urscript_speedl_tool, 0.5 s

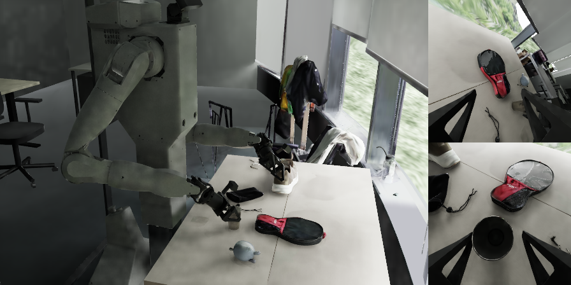R 77 843 1485, 70 67 26, 34 1 -94, 89. L 270 749 1651, 29 43 -86, -56 -65 -51, 84. Base. Camera 910, 0 34 94, 100 0 0

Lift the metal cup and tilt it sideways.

speedl(in_tool([0.003, -0.002, 0.007, 0.00, 0.01, -0.01]), a=5) # right
rq_move(117) # right
speedl(in_tool([0.000, 0.000, 0.000, 0.00, 0.00, 0.00]), a=5) # left
rq_move(18) # left
set_base([0.000, 0.000, 0.000])
